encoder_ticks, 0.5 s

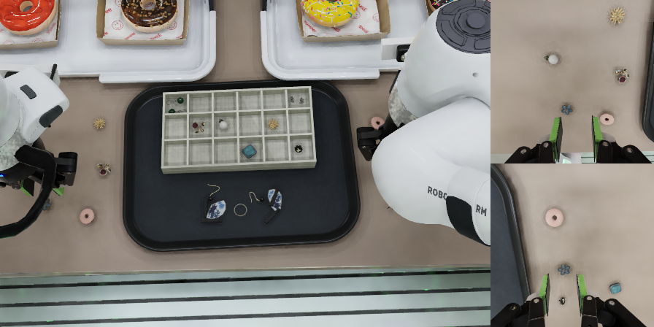R joints 12 -22 21 -158 11 138 25, 319 -215 44, -1 0 -100, -2 -100 0, 36. L joints -14 -38 -12 -167 -10 131 -15, 287 282 58, 0 -1 -100, -1 -100 1, 36. Camera -3 3 866, 37 0 -93, -2 -100 -1
2184,1798,2285,248,2168,3618,2334,36,1894,1618,1914,150,1935,3534,1879,36

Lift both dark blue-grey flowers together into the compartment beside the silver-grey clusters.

2184,1798,2285,248,2168,3618,2334,36,1901,1610,1924,126,1943,3548,1893,36
